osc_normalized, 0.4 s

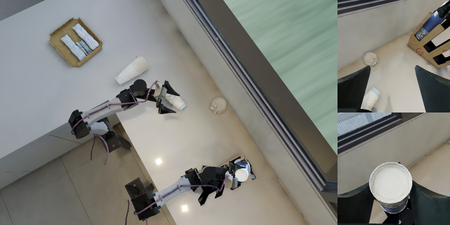R 506 -346 319, 81 -59 5, -57 -79 -22, 58. L 406 103 349, 74 -67 -5, -67 -74 7, 86. Camera 220 -142 1438, 12 20 -97, 86 -50 0

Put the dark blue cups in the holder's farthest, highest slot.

[0.017, -0.002, -0.033, 0.001, 0.008, 0.000, 0.61, 0.000, 0.000, 0.000, 0.000, 0.000, 0.000, -1.00]
